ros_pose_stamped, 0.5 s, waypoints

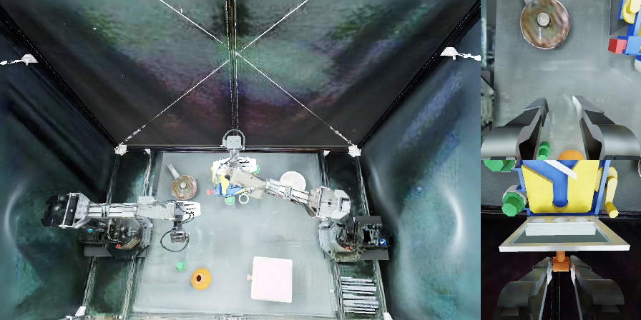R 242 -1 280, 61 5 -79, -7 100 1, 18. L 79 192 205, 27 2 -96, 8 -100 0, 29. Camera -188 -37 1241, 41 1 -91, 1 -100 -1
right_pose: {position: {x: 0.2420, y: -0.0008, z: 0.2799}, orientation: {x: -0.032, y: 0.946, z: 0.016, w: 0.322}}
right_gripper: {position: 0.0180}
left_pose: {position: {x: 0.0789, y: 0.1923, z: 0.2049}, orientation: {x: -0.990, y: -0.042, z: -0.136, w: 0.004}}
left_gripper: {position: 0.0286}

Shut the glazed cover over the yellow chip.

right_pose: {position: {x: 0.1823, y: -0.0056, z: 0.2331}, orientation: {x: -0.038, y: 0.968, z: 0.010, w: 0.248}}
right_gripper: {position: 0.0000}
left_pose: {position: {x: 0.0789, y: 0.1922, z: 0.2048}, orientation: {x: -0.990, y: -0.042, z: -0.136, w: 0.003}}
left_gripper: {position: 0.0292}
